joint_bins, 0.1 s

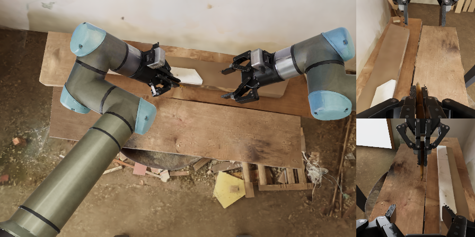R joints 87 -67 86 -106 -45 86, 639 -110 242, 0 71 -71, 100 0 0, 73. L joints 62 -60 83 -134 -124 -124, 652 40 222, -1 -63 -77, -100 0 1, 10. Camera 336 25 973, 26 0 -97, 0 -100 0

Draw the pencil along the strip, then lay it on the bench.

128 128 128 128 128 128 212 129 128 128 129 128 129 0
